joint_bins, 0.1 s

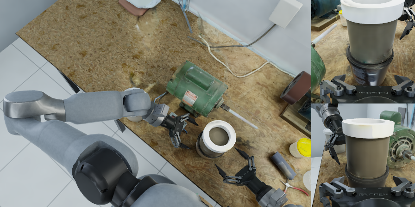R joints 7 30 -98 115 50 19 -5, 313 -3 112, 23 91 -35, 97 -24 1, 101. L joints 100 -22 -25 -118 -33 6 34, 306 128 82, 29 -79 -55, -94 -34 1, 102. Camera 26 109 1034, 28 23 -93, 64 -77 0

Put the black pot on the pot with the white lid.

124 131 128 123 127 135 128 255 127 127 129 127 129 129 127 255
